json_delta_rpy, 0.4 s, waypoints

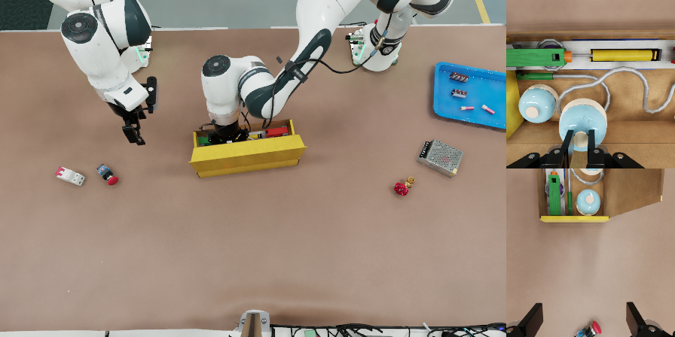R 460 -315 251, 14 3 -99, 98 14 14, 90. L 459 -64 118, 18 3 -98, -14 99 1, 19. Camera 875 20 1044, -35 -1 -94, 0 100 -1

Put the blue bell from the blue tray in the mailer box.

{"right": {"position": {"x": 0.0, "y": 0.1, "z": 0.2}}, "left": {"position": {"x": 1.9, "y": -3.4, "z": -37.1}, "rotation": {"roll": -0.7, "pitch": -0.3, "yaw": -0.1}, "grip": 0.00}}
